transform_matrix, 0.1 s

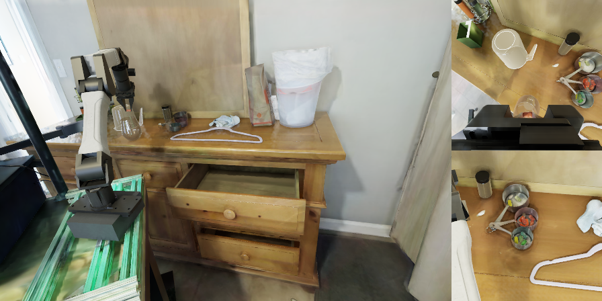R 493 188 152, 42 30 -85, 39 -91 -13, 21. Camera -425 -466 385, 88 20 -44, 17 -98 -10
matrix: 0.818 0.390 0.423 0.493 0.278 -0.912 0.303 0.188 0.504 -0.131 -0.854 0.152; gripper: 0.021

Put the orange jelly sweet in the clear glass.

matrix: 0.845 0.390 0.366 0.481 0.283 -0.907 0.311 0.199 0.454 -0.159 -0.877 0.141; gripper: 0.018
